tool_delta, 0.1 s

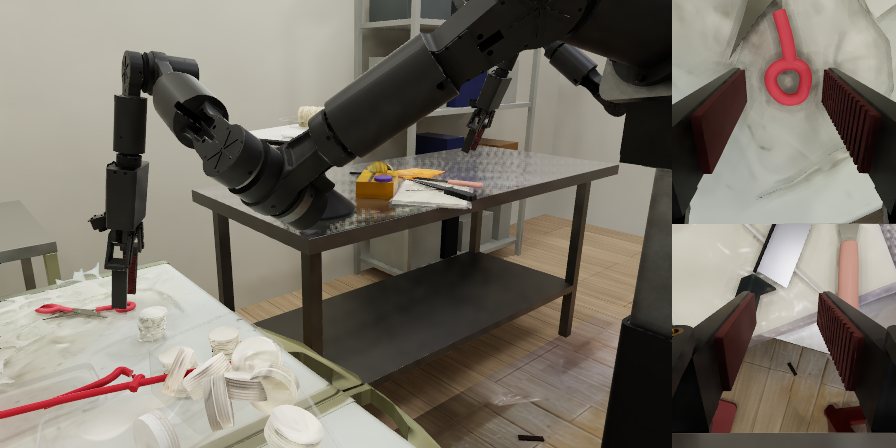R 394 239 1570, -28 94 21, 59 -1 81, 41. L -354 364 811, -14 99 -3, -11 1 99, 48. Camera 394, 0 29 96, 100 1 0

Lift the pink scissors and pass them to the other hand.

R500500500500500500501 L498501510499500501502
